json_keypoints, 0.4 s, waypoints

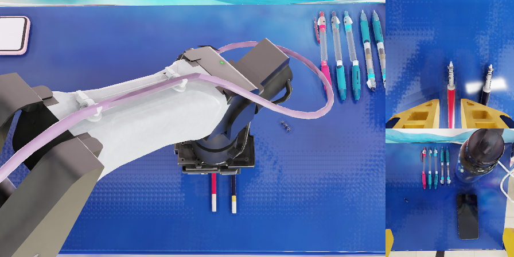R 270 -276 313, 47 0 -88, 0 -100 1, 93. L 235 -9 14, 1 0 -100, 0 -100 0, 14. Camera 9 -1 714, 37 3 -93, 1 -100 -3
{"right": {"points": [212.9, -275.2, 418.4, 269.8, -219.2, 312.5, 269.9, -332.2, 313.1]}, "left": {"points": [233.5, -9.6, 134.3, 234.8, -26.2, 14.2, 234.7, 8.0, 14.3]}}

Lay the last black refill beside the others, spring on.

{"right": {"points": [212.8, -275.2, 418.6, 269.7, -219.2, 312.6, 269.8, -332.2, 313.3]}, "left": {"points": [235.0, -8.5, 152.7, 235.6, -25.2, 32.6, 236.1, 8.5, 32.7]}}
